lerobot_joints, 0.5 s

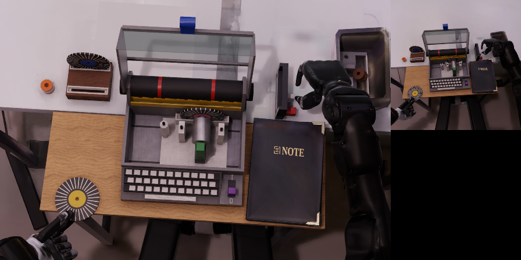R joints -55 -22 17 35 -51 10 51, 596 -248 65, -1 53 -85, 99 -8 -6, 24, tips -28 91 161, -33 138 175, -34 100 113, -51 109 108, -69 116 101. L joints -26 61 -57 -29 -145 -11 68, 349 224 0, 73 -65 -20, -12 16 -98, 16, tips -11 113 151, -9 160 146, 8 124 97, 22 122 94, 44 125 93. Camera 157 -28 1267, 28 -1 -96, -2 -100 0
{"right_j1.pos": -55.0, "right_j2.pos": -22.0, "right_j3.pos": 17.2, "right_j4.pos": 35.4, "right_j5.pos": -50.8, "right_j6.pos": 10.0, "right_j7.pos": 51.1, "right_grip.pos": 38, "right_thumb_x.pos": -28.3, "right_thumb_y.pos": 91.4, "right_thumb_z.pos": 160.6, "right_index_x.pos": -32.8, "right_index_y.pos": 138.3, "right_index_z.pos": 174.8, "right_middle_x.pos": -34.5, "right_middle_y.pos": 99.7, "right_middle_z.pos": 112.9, "right_ring_x.pos": -50.7, "right_ring_y.pos": 108.5, "right_ring_z.pos": 108.0, "right_little_x.pos": -69.5, "right_little_y.pos": 116.0, "right_little_z.pos": 100.9, "left_j1.pos": -26.2, "left_j2.pos": 61.0, "left_j3.pos": -56.7, "left_j4.pos": -29.1, "left_j5.pos": -144.5, "left_j6.pos": -11.0, "left_j7.pos": 67.9, "left_grip.pos": 27, "left_thumb_x.pos": -10.8, "left_thumb_y.pos": 113.4, "left_thumb_z.pos": 150.6, "left_index_x.pos": -9.0, "left_index_y.pos": 159.6, "left_index_z.pos": 146.2, "left_middle_x.pos": 7.6, "left_middle_y.pos": 123.8, "left_middle_z.pos": 97.0, "left_ring_x.pos": 22.5, "left_ring_y.pos": 122.4, "left_ring_z.pos": 93.5, "left_little_x.pos": 44.0, "left_little_y.pos": 125.0, "left_little_z.pos": 93.4}

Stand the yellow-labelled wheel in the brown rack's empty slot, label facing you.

{"right_j1.pos": -55.0, "right_j2.pos": -22.0, "right_j3.pos": 17.2, "right_j4.pos": 35.4, "right_j5.pos": -50.8, "right_j6.pos": 10.0, "right_j7.pos": 51.1, "right_grip.pos": 33, "right_thumb_x.pos": -28.4, "right_thumb_y.pos": 91.4, "right_thumb_z.pos": 160.6, "right_index_x.pos": -32.8, "right_index_y.pos": 138.6, "right_index_z.pos": 174.9, "right_middle_x.pos": -34.4, "right_middle_y.pos": 99.7, "right_middle_z.pos": 112.8, "right_ring_x.pos": -50.7, "right_ring_y.pos": 108.5, "right_ring_z.pos": 108.0, "right_little_x.pos": -69.5, "right_little_y.pos": 116.0, "right_little_z.pos": 100.9, "left_j1.pos": -30.4, "left_j2.pos": 61.2, "left_j3.pos": -61.6, "left_j4.pos": -28.3, "left_j5.pos": -146.6, "left_j6.pos": -13.1, "left_j7.pos": 66.2, "left_grip.pos": 37, "left_thumb_x.pos": -10.8, "left_thumb_y.pos": 114.0, "left_thumb_z.pos": 150.4, "left_index_x.pos": -8.9, "left_index_y.pos": 158.8, "left_index_z.pos": 146.0, "left_middle_x.pos": 7.6, "left_middle_y.pos": 123.8, "left_middle_z.pos": 97.0, "left_ring_x.pos": 22.5, "left_ring_y.pos": 122.4, "left_ring_z.pos": 93.5, "left_little_x.pos": 44.0, "left_little_y.pos": 125.0, "left_little_z.pos": 93.4}
